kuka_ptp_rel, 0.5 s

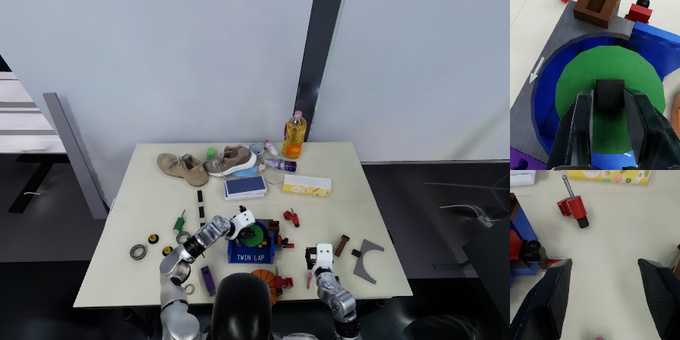R joints -12 -48 -24 -35 81 66 -30, 317 -226 128, 89 9 -45, 10 -100 0, 49. L joints -79 37 -42 13 -42 60 -37, 367 2 118, 31 -64 -71, -90 -44 1, 22. Camera -84 -17 987, 66 2 -75, 7 -100 3

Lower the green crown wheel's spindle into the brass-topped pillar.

R: GRIP(49.5)
L: PTP_REL {A1 2.90, A2 -0.86, A3 -1.03, A4 0.93, A5 1.35, A6 -3.37, A7 0.81}
L: GRIP(0.0)
